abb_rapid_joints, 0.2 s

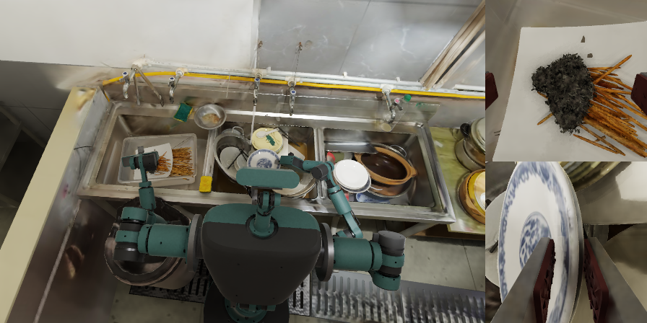R joints 146 -95 61 78 39 -65 -148, 497 -105 186, 35 69 -64, 10 -70 -70, 15. L joints -120 -94 79 -114 8 84 -3, 485 566 185, 55 18 -81, 28 -96 -2, 82. Camera -175 50 1464, 46 2 -89, 7 -100 2
T_ROB_R: MoveAbsJ [145.7,-94.7,61.1,77.5,39.4,-65.1,-148.0], vmax, fine, tool0;
T_ROB_R: g_MoveTo 15.5;
T_ROB_L: MoveAbsJ [-119.9,-93.7,79.3,-113.6,8.3,84.3,-2.6], vmax, fine, tool0;
T_ROB_L: g_MoveTo 82.2;

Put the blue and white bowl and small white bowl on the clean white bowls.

T_ROB_R: MoveAbsJ [144.7,-94.6,64.7,78.0,45.2,-63.5,-150.7], vmax, fine, tool0;
T_ROB_R: g_MoveTo 0.0;
